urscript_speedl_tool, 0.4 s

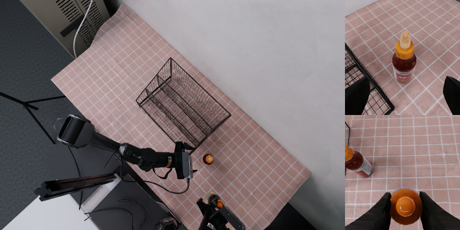R 170 845 -140, 43 80 41, 68 2 -73, 30. L 83 894 24, 77 64 3, 4 -1 -100, 80. Camera 1066, 0 97 23, 100 0 0

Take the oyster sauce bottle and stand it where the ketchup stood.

speedl(in_tool([0.006, -0.136, -0.015, 0.26, -0.01, -0.35]), a=5) # right
rq_move(214) # right
speedl(in_tool([-0.054, -0.016, -0.061, -0.31, 0.08, 0.23]), a=5) # left
rq_move(51) # left
